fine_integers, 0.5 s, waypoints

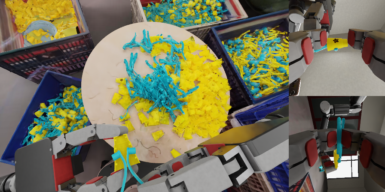R 303 -1 422, -30 95 6, 11 -2 99, 11. L 369 21 395, 21 -89 41, 97 23 0, 51. Camera 393 9 668, 27 -10 -96, -7 -99 9
30264,-144,42226,2110,-19663,-20496,1131,36905,2088,39480,7648,9683,-11728,5139

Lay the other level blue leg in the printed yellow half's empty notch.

30272,-96,42048,1691,-19445,-20373,1059,36921,2227,39605,7646,9693,-11742,5079
